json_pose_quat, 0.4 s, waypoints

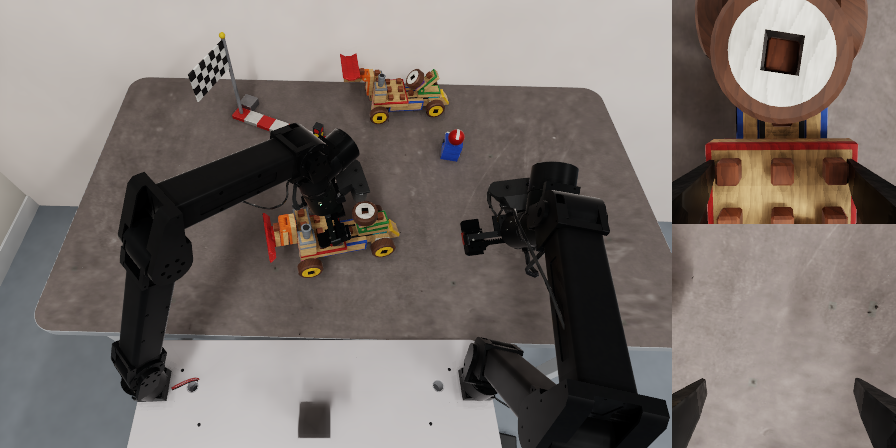R 233 -334 173, 42 6 -91, 14 -99 0, 87. L 289 -36 117, 1 -24 -97, -98 -22 4, 77. Camera -142 -32 836, 52 -1 -86, 0 -100 1
{"right": {"position": [0.233, -0.334, 0.173], "rotation": [0.015, -0.974, -0.070, -0.215], "gripper": 0.087}, "left": {"position": [0.289, -0.036, 0.117], "rotation": [0.092, 0.776, -0.619, 0.080], "gripper": 0.077}}

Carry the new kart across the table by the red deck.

{"right": {"gripper": 0.088}, "left": {"position": [0.325, 0.014, 0.113], "rotation": [0.063, 0.904, -0.419, 0.054], "gripper": 0.036}}
